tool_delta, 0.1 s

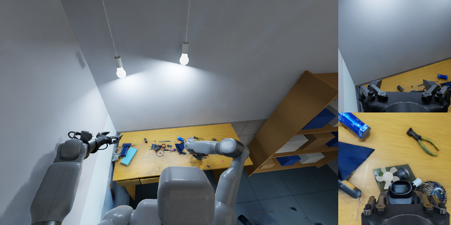R 251 1169 660, 24 90 36, 94 -31 12, 50. L -315 694 503, 24 59 77, 96 -3 -27, 89. Camera 1212, 1 71 70, 100 -1 0

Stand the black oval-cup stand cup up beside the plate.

R519512464500502501490
